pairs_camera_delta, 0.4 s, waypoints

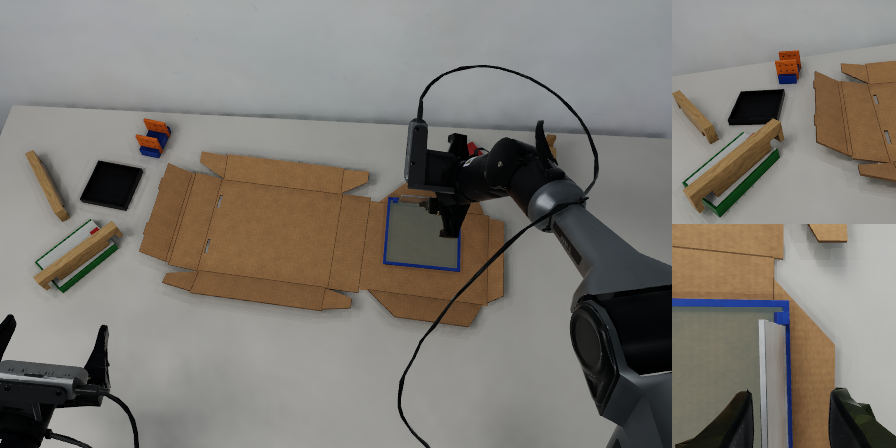R 141 -47 854, -31 7 95, 11 -99 11, 32. L -325 126 658, 2 -72 69, 99 13 11, 99. Camera 821, 0 -46 -89

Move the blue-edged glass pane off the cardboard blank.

R: position x=+0 y=+3 z=+5 rotation rx=-0.6 ry=+0.1 rz=-0.1 grip=-32 | L: position x=+0 y=+0 z=+0
